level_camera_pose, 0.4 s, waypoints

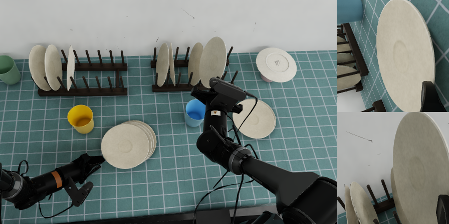R 199 669 412, 18 26 95, 95 22 -24, 3. L -142 859 221, 69 54 49, -42 84 -35, 28. Camera 910, 8 90 42, 100 -9 0
R550667353518526595595522476003 L465715305569554549458584465028

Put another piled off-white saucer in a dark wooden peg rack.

R539665357522527594597501477000 L468714309569553550458585467028
